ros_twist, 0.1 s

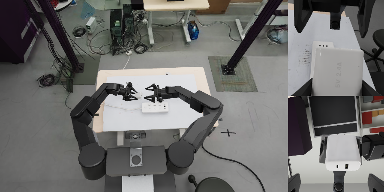R 482 -73 237, 14 96 -24, -98 17 13, 78. L 479 -3 208, -17 -90 -40, -98 11 17, 49. Camera -133 -23 1326, 48 -3 -88, -5 -100 1

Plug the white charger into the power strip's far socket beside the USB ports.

right_twist: {linear: {x: 0.013, y: 0.071, z: -0.020}, angular: {x: -0.01, y: -0.09, z: -0.09}}
right_gripper: {position: 0.078}
left_twist: {linear: {x: 0.000, y: 0.000, z: 0.000}, angular: {x: 0.00, y: 0.00, z: 0.00}}
left_gripper: {position: 0.006}
